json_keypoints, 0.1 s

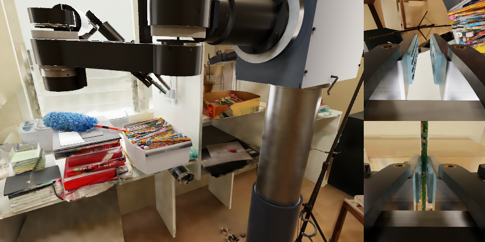R 689 -294 438, 96 -21 -19, -21 -98 1, 5. L 407 190 371, -35 -59 -73, 43 59 -69, 13. Camera -302 599 517, 78 -54 -33, -57 -82 0
{"right": {"points": [573.5, -269.2, 460.7, 691.3, -282.2, 438.0, 686.0, -306.5, 438.3]}, "left": {"points": [449.0, 261.1, 458.4, 414.3, 199.8, 359.9, 399.8, 180.3, 382.7]}}

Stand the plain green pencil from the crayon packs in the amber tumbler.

{"right": {"points": [572.9, -269.6, 446.7, 690.3, -284.4, 424.0, 685.8, -305.1, 424.3]}, "left": {"points": [449.2, 260.9, 458.3, 414.4, 199.7, 359.8, 400.0, 180.2, 382.5]}}
